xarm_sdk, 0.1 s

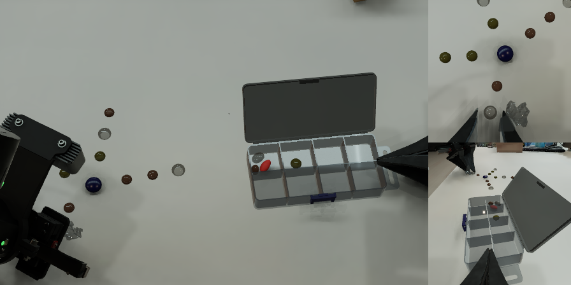R 354 -184 29, 8 97 -23, 100 -9 -1, 0. L 293 162 13, 39 -23 -89, -49 -87 1, 23. Camera 5 0 695, 49 -1 -87, -1 -100 0
right.set_servo_cartesian([354.0, -184.1, 29.5, -178.4, -76.9, 83.4])
right.set_gripper_position(0)
left.set_servo_cartesian([292.5, 161.6, 13.4, 179.5, -27.0, -29.4])
left.set_gripper_position(219)

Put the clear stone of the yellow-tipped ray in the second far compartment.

right.set_servo_cartesian([350.3, -186.2, 17.2, -177.1, -73.6, 82.6])
left.set_servo_cartesian([293.9, 161.0, 9.6, 179.6, -27.3, -29.4])
left.set_gripper_position(227)
